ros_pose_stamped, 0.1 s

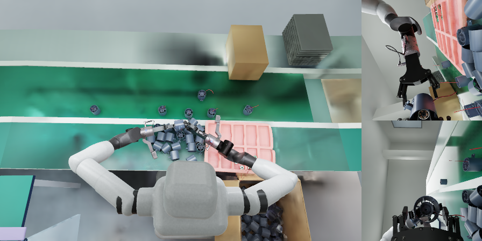R 392 5 217, 54 84 1, 1 0 -100, 69. L 392 58 213, 21 -98 0, 25 6 -97, 23. Camera 32 29 1347, 32 0 -95, 0 -100 -1
right_pose: {position: {x: 0.3925, y: 0.0046, z: 0.2169}, orientation: {x: -0.677, y: 0.197, z: -0.200, w: 0.680}}
right_gripper: {position: 0.0693}
left_pose: {position: {x: 0.3923, y: 0.0579, z: 0.2129}, orientation: {x: 0.017, y: 0.707, z: -0.687, w: 0.167}}
left_gripper: {position: 0.0227}

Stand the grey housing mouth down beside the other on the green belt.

right_pose: {position: {x: 0.3962, y: 0.0103, z: 0.2148}, orientation: {x: -0.679, y: 0.197, z: -0.199, w: 0.679}}
right_gripper: {position: 0.0706}
left_pose: {position: {x: 0.3923, y: 0.0580, z: 0.2129}, orientation: {x: 0.016, y: 0.707, z: -0.687, w: 0.168}}
left_gripper: {position: 0.0000}
